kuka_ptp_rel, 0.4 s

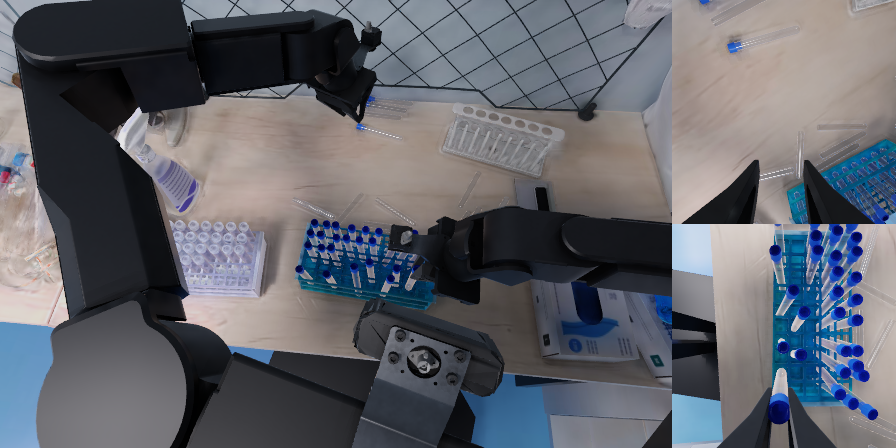R joints -88 32 96 -131 -82 0 59, 357 -3 176, -5 44 -89, 99 17 3, 11. L joints 98 -41 -104 94 112 31 -64, 610 185 176, 10 -19 -98, -30 -94 15, 31. Torso joints 120. Base. Camera 160 35 722, 39 17 -91, 33 -94 -4

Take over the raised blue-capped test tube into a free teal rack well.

R: PTP_REL {A1 1.79, A2 0.63, A3 1.89, A4 0.85, A5 3.56, A6 1.33, A7 -1.10}
R: GRIP(0.0)
L: GRIP(31.8)
